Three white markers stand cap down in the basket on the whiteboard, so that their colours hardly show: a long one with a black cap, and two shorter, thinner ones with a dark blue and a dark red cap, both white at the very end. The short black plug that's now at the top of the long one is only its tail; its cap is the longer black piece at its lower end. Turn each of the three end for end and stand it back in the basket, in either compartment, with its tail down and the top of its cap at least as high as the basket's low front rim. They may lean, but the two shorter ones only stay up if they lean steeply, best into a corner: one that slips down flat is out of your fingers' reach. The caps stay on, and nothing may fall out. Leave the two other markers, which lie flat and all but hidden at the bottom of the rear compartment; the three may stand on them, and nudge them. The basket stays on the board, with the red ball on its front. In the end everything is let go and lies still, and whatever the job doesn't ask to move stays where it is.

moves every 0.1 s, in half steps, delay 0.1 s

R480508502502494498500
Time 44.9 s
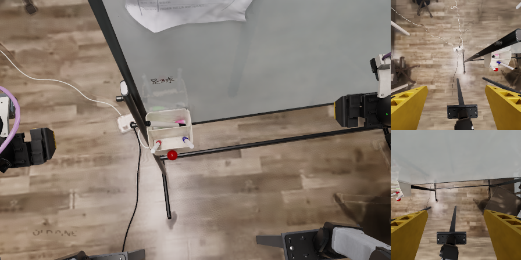C574 R588673310495590544600501509093 L413671293498589545600498508093

R462516502504486498500
R437524503506478497491
R423520501513474495491
R423512501519474496495
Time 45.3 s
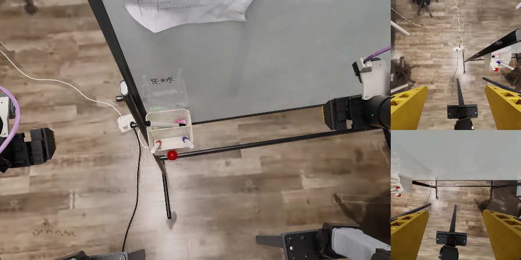C574 R579679311491591540598500521085 L413671293498589545600498508093

R425508504521474496493
R427510508521476496493
R422512511521476496500
R422514511520476498493
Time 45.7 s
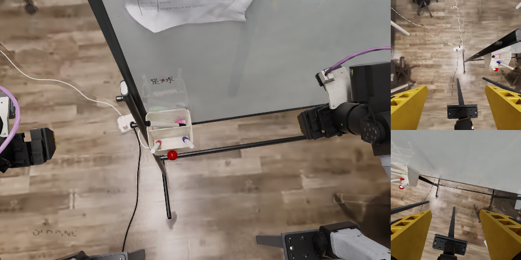C574 R566685310485589542592497538079 L413671293498589545600498508093

R422512511520476498493
R424510514522476499500
R420508513522474499493
R420512515520474500493
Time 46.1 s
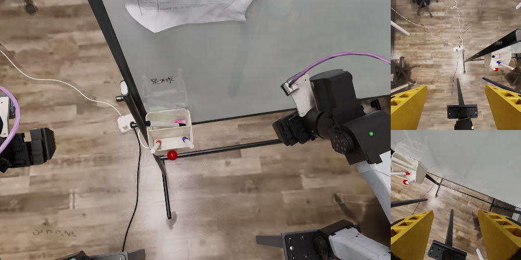C574 R552690310480587544584493553070 L413671293498589545600498508093

R420514515520474500500
R417520519518472498493
R413526518517470496493
R413528520517470496500
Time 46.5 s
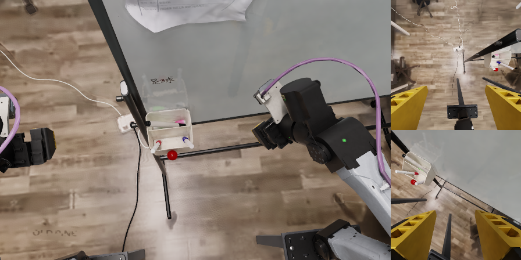C574 R539694311473585545576490565060 L413671293498589545600498508093

R413528518517468496493
R414526516519468496493
R412526516519468496500
R410526516519466496493
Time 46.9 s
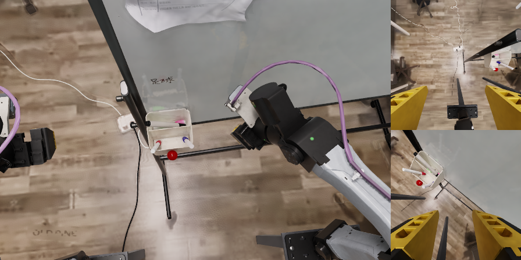C574 R526700311467583544564485576054 L413671293498589545600498508093

R410526516519466496493
R410526516519466496500
R408524514519466496493
R406520515518464498493
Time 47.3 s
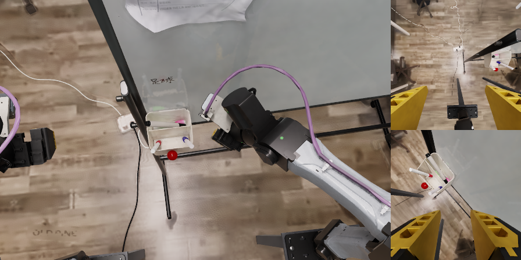C574 R513707312462583541549480585044 L413671293498589545600498508093

R403516517518464498500
R399506519520464502493
R393500520522462504493
R392500516520462504500
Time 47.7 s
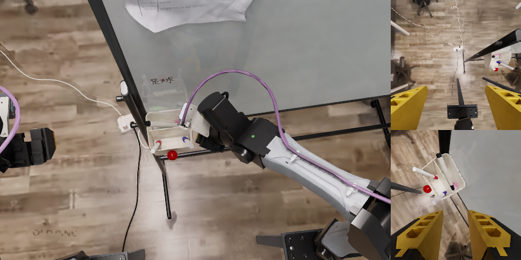C574 R502714313460583539534474590035 L413671293498589545600498508093

R392506516518462504494
R392510516515464506494
R398514513513466506500
R418504511511472507500
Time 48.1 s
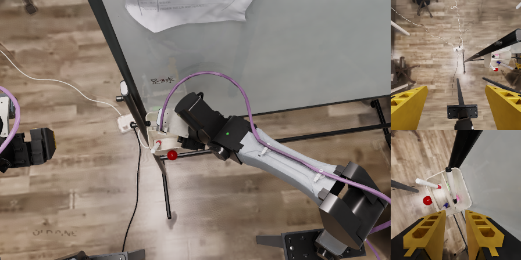C574 R489720315456582536520469593029 L413671293498589545600498508093

R430502510509478507500
R438500511509482509500
R438502511509484509500
R445506508507486507500
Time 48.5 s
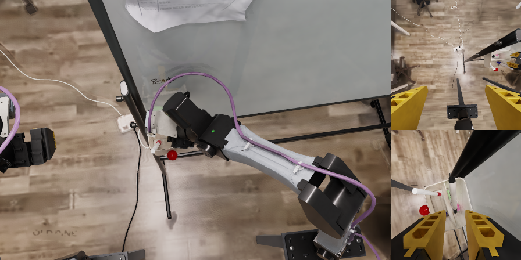C574 R483724317453581535513467593029 L413671293498589545600498508093

R449502506505488507500
R455494505505488507500
R459492505505490509500
R461494506503492508500
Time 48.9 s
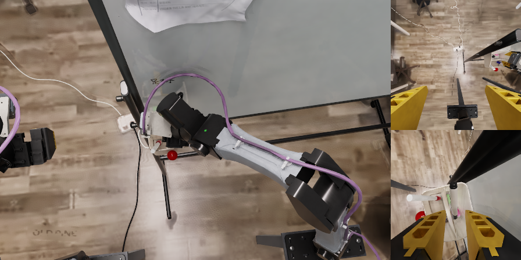C574 R480726318453581535511466593029 L413671293498589545600498508093

R461498506503492508500
R461502506503492506500
R463498504503492506500
R466492502503492506500
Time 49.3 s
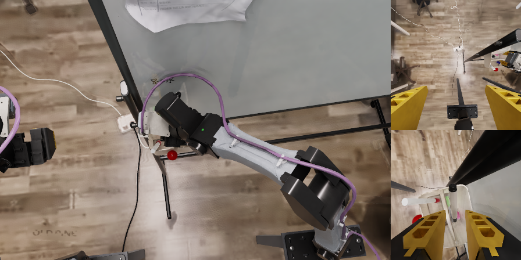C574 R478729319453581535511466594029 L413671293498589545600498508093

R468488500503492508500
R470486501503492508500
R472486499503492506500
R472488499503492506500
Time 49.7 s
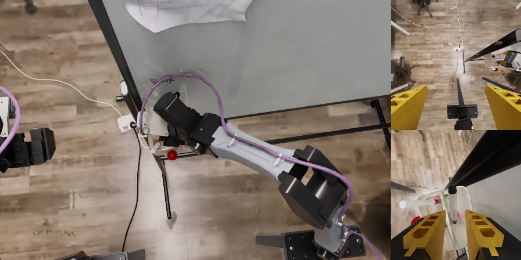C574 R477728319452580535510466593029 L413671293498589545600498508093

R476488499501494506500
R484494498
R494498499
hold
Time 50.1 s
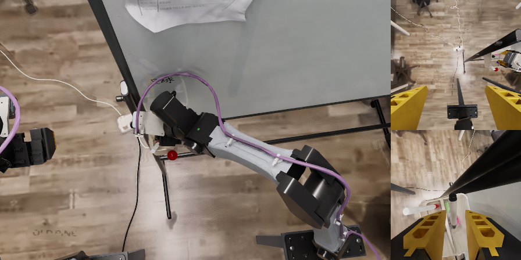C574 R474727319448579534509465593029 L413671293498589545600498508093

hold
hold
R492506503500500500491
R483512504498498500491
R486512502498498500495
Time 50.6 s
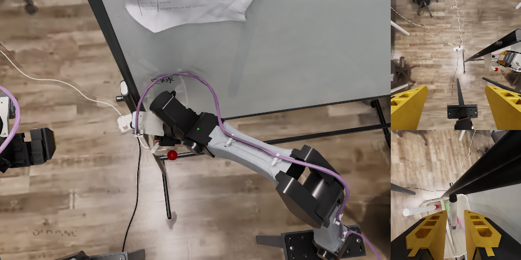C574 R473728320448579534509466594021 L413671293498589545600498508093

R484512500
R486508498
R482506500498498502500
R486508500
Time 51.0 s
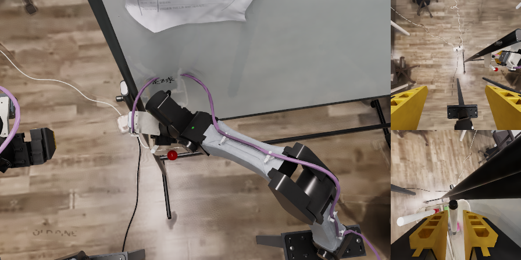C574 R470729320448579533508466594021 L413671293498589545600498508093

R488510501
R488510501498498502500
R488510499
R490504499
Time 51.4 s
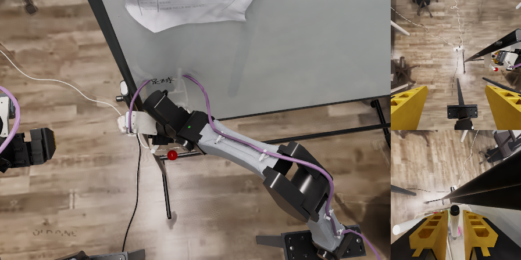C574 R468731320447579531507467594021 L413671293498589545600498508093

R492500499
R494500499
hold
R498502498
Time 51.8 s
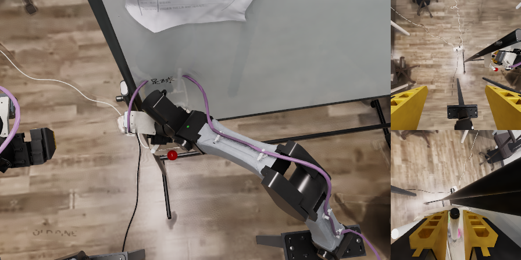C574 R468731320446578531507467594021 L413671293498589545600498508093

R500504498
R500502498
R498502498
R500502498
R500502498
R500504498
R500502498
R500502498
R498504498
R498506498
R498506498
R498506498
R498506498
R498506498
R498506498
R498506498498500500480
R498506498498500500480
R500506498498500500485
R500506498498500498485
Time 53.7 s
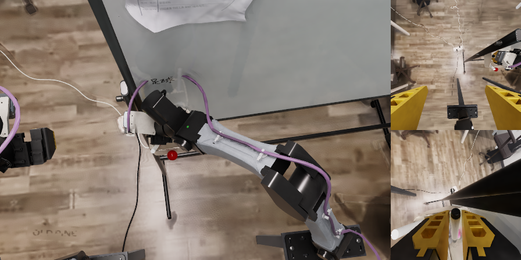C574 R467731320446578531507467594016 L413671293498589545600498508093

R500504498498500500485
R500504498
R500504498
R500504498
R500504498
R500504498
R500504498
R500504498
R500504498
R500504498
R500504498
R500504498
R500504498
R500504498
R501482494
R501458492
R501430488
R504404484
R512398487
R523386491
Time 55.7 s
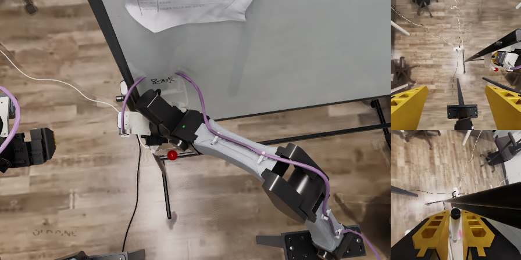C574 R464725318445578529504468595016 L413671293498589545600498508093

R531374491498506498490
R533366492500508500490
R538368486493514511490
R546378481483520522490
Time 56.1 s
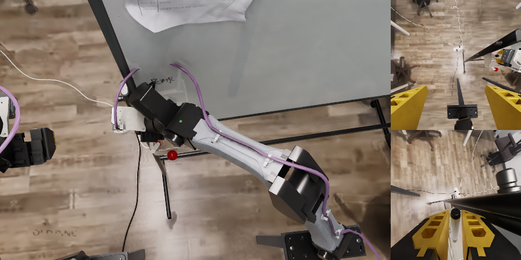C574 R463716318446579528505470595016 L413671293498589545600498508093

R553390480476526532490
R555402480471528539490
R551418474465530544490
R543430477465530546490
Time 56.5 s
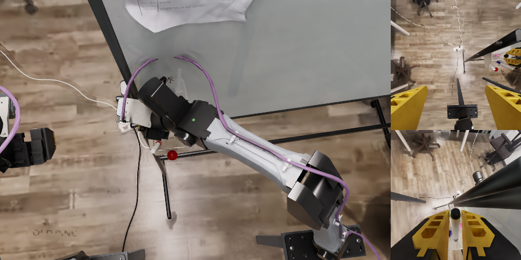C574 R468709314439576524519484597016 L413671293498589545600498508093

R536426488470530549490
R536414500474532551490
R536402506478534556490
R532396506480534556490
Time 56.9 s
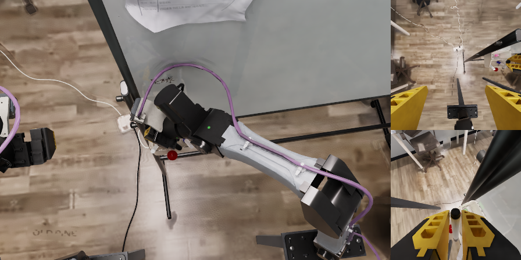C574 R471710310431570519533507594016 L413671293498589545600498508093

R530398503480534556490
R530400503480534556490
R534404504480534556490
R536404506480534556490
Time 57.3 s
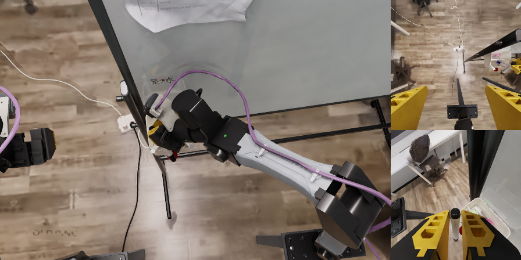C574 R474707308422559520543528586016 L413671293498589545600498508093

R535402510480534556490
R535402510479534558490
R535406512479534558490
R537412512480536556490
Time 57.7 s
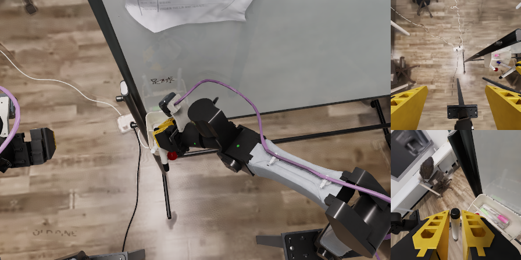C574 R477705306415547524548550572016 L413671293498589545600498508093

R539414514482536556490
R540414519482538556490
R542414521483538558490 L512502499505498494500
R543414525483540558490 L524506499509496489500
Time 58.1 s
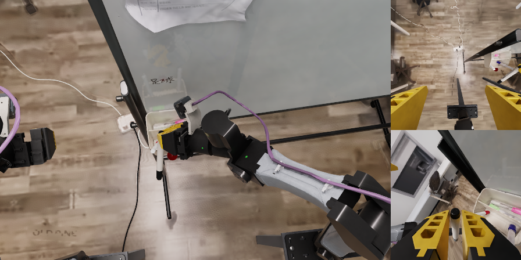C574 R479706305411536528546569556016 L413672293498590544600498509093

R545414525483542558490 L547510497517494476492
R545414527484544557490 L569504498528492467492
R547412526483544558490 L586498502537492458489
R548412524483544558490 L592494506541490454494
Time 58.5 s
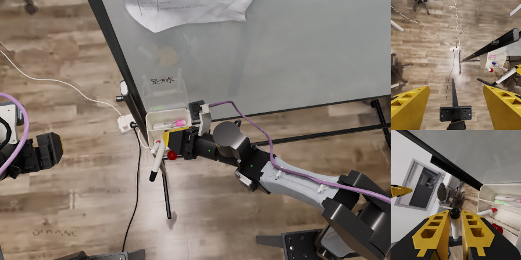C574 R482706306411525538540584537016 L420677290505587549598487513083

R548416520483542558490 L591492510542488452491
R548418520483542558490 L589490516542488450494
R550422520482544556490 L589490518542488450491
R552430520480544556490 L587486518542486448494
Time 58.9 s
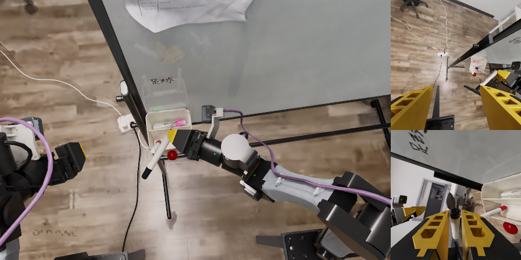C574 R485704306414514549527594519016 L433681289519576563592465515072

R554438520478544556490 L587482518544486449491
R556444522478544554490 L582478519544484449493
R558450523476544554490 L578476519544482449490
R558458523476544552490 L572474522544478449494
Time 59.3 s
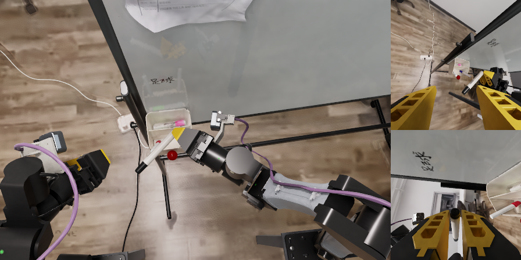C574 R488701306420505560509600503016 L448685287532560573581443511061

R560466523474544551490 L568470522544476449491
R560472523472544549490 L564466523546474449494
R558472521475540545490 L556460522544472449491
R556472520479536540490 L544456523542472452493
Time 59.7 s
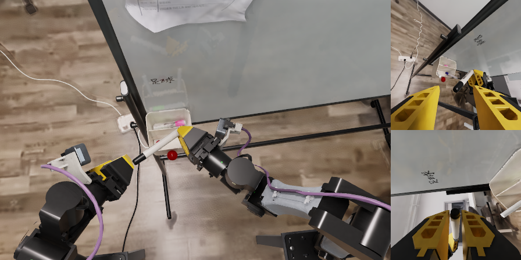C574 R491700306429500570489599489016 L462690287540543581569427505050

R554476520484532532490 L532450524539472454500
R548480518489528523490 L512444521532476463500
R545482515494524517490 L508446519530478467500
R541482513496520516490 L508452515525482473500
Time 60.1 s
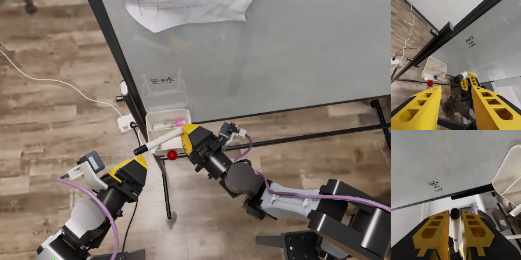C574 R493699307434499575478596482016 L467689288537528589557418502046

R539482512496518514490 L515466508523486474500
R539484512499518512490 L513470506521488478500
R537484510499516510490 L511474507518490480500
R537484510501516508490 L511472507516490480494
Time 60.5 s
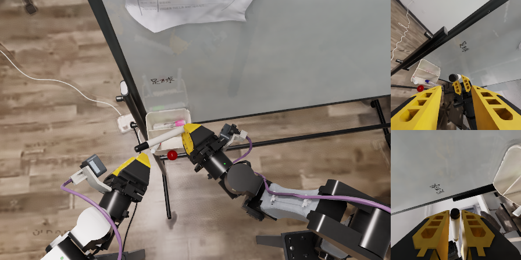C574 R494699308436498577474595481016 L470688288536519591551414498046

R535484510501514506490 L511474505516492480494
R535482508501514506490 L512474503516492482500
R533484508501514506490 L506476503514494485500
R533484508502514504490 L502474502512494487500
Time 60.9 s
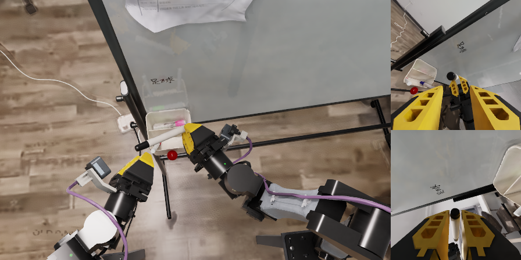C574 R495699308437498578473594481016 L472688289535513593547412495041

R529480507503512506490 L498474502509496489500
R521474506503508506490 L498480500507498493500
R514470504505504509490 L500484500505498494500
R508474503503502506490 L500486500505498494500
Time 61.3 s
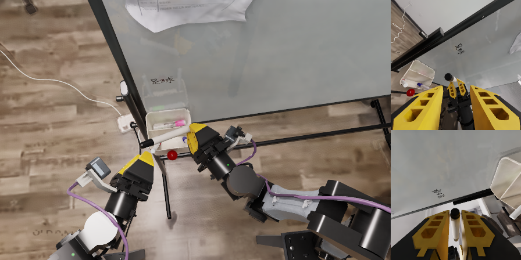C574 R497698308441497581472594482016 L472686289534511593545411494041

R504486500 L500488500505498494500
L500488500
R500504502 L500496500
R500506502
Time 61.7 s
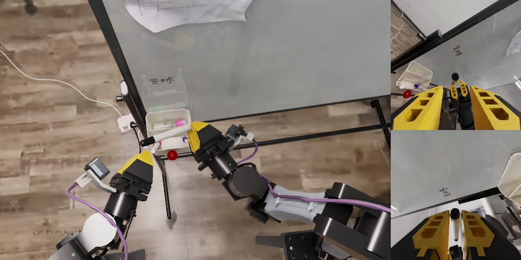C574 R498696308441495581469594484016 L472684289533508594542410493041

R500508502
R500508502
R498506500
R498506500
R498506500
R498506500
R498506500
R498506500
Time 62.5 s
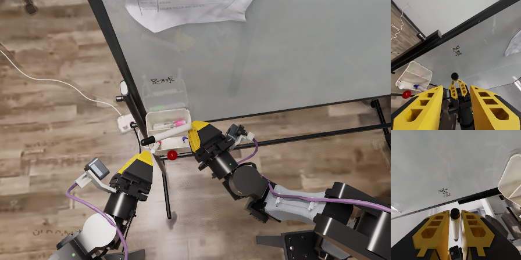C574 R498696309442495581470594483016 L472685289533508594542410493041

R498504500
hold
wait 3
L505504513
L509506527
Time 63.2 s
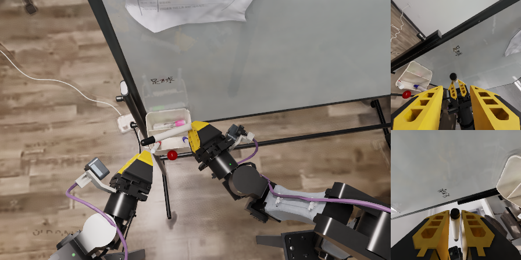C574 R498697309442496581470594483016 L472685289533508594542410493041

L509504525
L509498527502504498500
L509488525505506494500
L509480527507504493500
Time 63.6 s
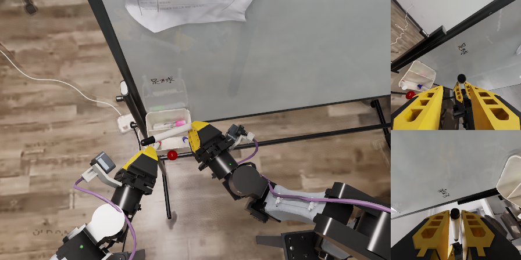C574 R498697309442496581470594483016 L473689294532512594545411496041

L511482523505504494500
L512478517507506495500
L508474517507504495500
L508474521507504495500
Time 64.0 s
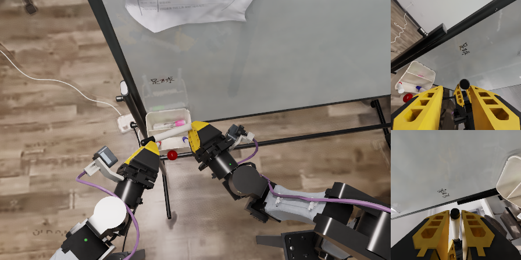C574 R498697309442496581470594483016 L474690296533512594545411496041

L509476523507504495500
L509474523507502495500
L508472517506502497500
R498496500 L505470513506502497500
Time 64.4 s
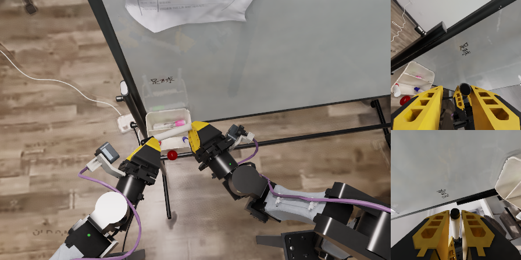C574 R498697309442497581471594483016 L475691298534512593544410496041

R498494498 L503470510504502496500
R498494498 L503470510504502496500
R498494498 L503470508506502497500
R498494500 L503470508506502497500
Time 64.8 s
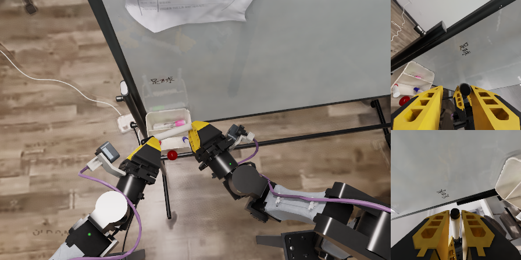C574 R498697309442497581471594483016 L475691298534512593544410495041

R500496500 L503476506
R500496500 L504482504
L502490502
L502496502
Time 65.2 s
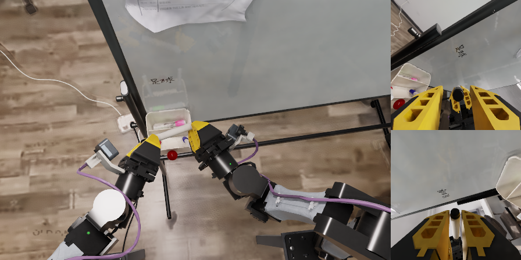C574 R498697309442496581470594483016 L475688299535509593542410493041

hold
hold
L500496500
L500496500
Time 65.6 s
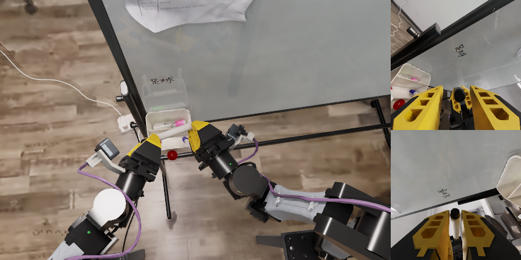C574 R498697309442496581470594483016 L476688299535509593543410493041

hold
hold
hold
hold
L498500500498498500460
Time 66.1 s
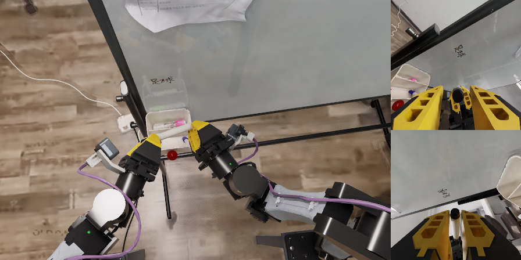C574 R498697309442496581470594483016 L476688299535509593542410493041

L498500500498498500460
L498500500498498500483
L500504500498500502486
L498504500498500502486
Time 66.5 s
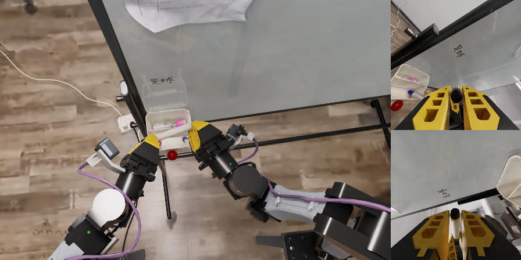C574 R498697309442496581470594483016 L476687299535508593542410492016

L498504500498500502486
hold
hold
L500504498
L498504498
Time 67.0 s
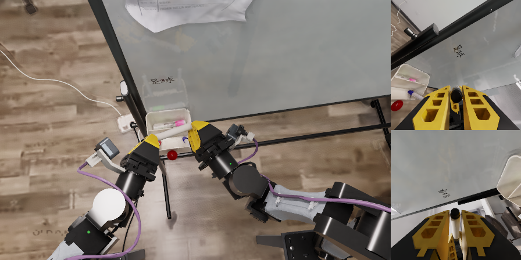C574 R498697309442496581470594483016 L476687299535509593542410492016

L498504498
L498504498
L500504498
L500504500
L500504500
L500504500
L500504500
L500504500
L500504500
R500502500500502498526 L500504500
R500500500500500498526 L500504500
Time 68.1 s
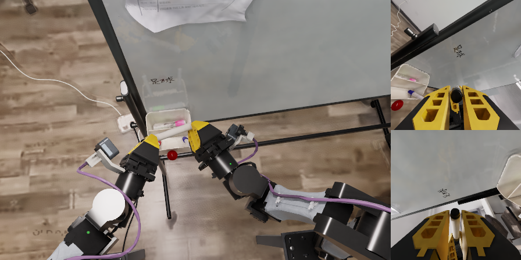C574 R498697309441496581470594483020 L476687299535509593542410493016

R500500500500500498521
L500494500
L500490500
L500490500
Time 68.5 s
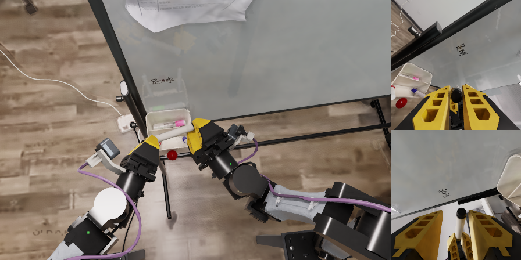C574 R498697309441496581470594483040 L476689299535512593544410494016

L500490500
L500490500
R512502485 L488488499502498500490
R523504470 L476484495502498504490
R548502453 L477490505496498516490
R569492441 L486506517491500529490
R572480448503502506500 L500520522486502535490
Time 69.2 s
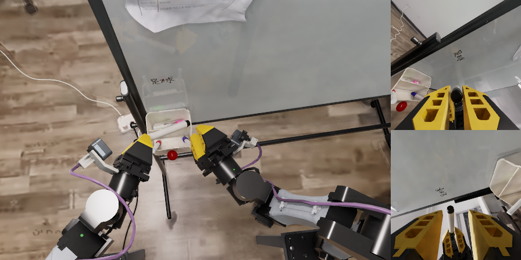C574 R503699303440498580473594481040 L472684300532510594546411494016

R577480460503504506500 L505534527481504544490
R582488469 L506544533478504550490
R573490476 L504544537476502556490
R560496485 L502542536475502558490
